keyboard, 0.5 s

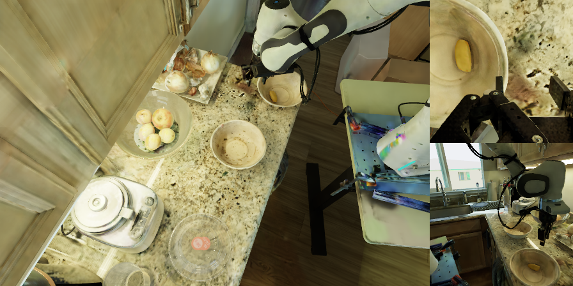R 164 849 701, -3 100 -1, -98 -3 -19, 57. Camera 961, 0 89 46, 100 0 0

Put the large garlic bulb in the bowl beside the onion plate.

> a63 f1 w2 e3
